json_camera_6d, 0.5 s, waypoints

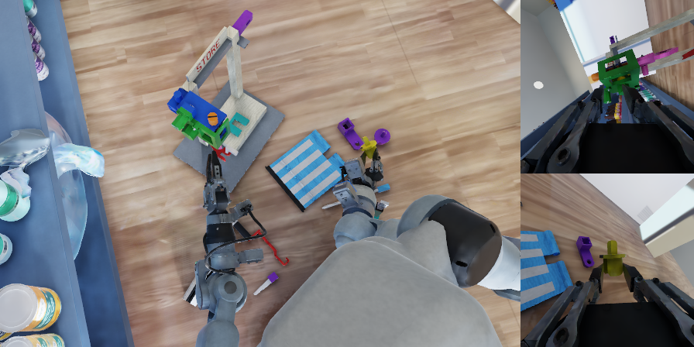R 303 -57 1385, 28 -67 68, 78 -25 -57, 34. L -106 -35 1115, -11 -98 14, -35 17 92, 33. Camera 1433, 0 -27 -96
{"right": {"position": [0.303, -0.057, 1.385], "rotation": [-0.557, -0.695, -0.455, 0.781, -0.250, -0.573], "gripper": 0.034}, "left": {"position": [-0.106, -0.035, 1.115], "rotation": [0.932, -0.050, 0.358, -0.345, 0.173, 0.922], "gripper": 0.033}}

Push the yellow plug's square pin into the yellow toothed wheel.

{"right": {"position": [0.252, -0.080, 1.352], "rotation": [-0.689, -0.481, -0.543, 0.712, -0.306, -0.632], "gripper": 0.000}, "left": {"position": [-0.099, -0.034, 1.111], "rotation": [0.941, -0.043, 0.336, -0.324, 0.176, 0.930], "gripper": 0.032}}
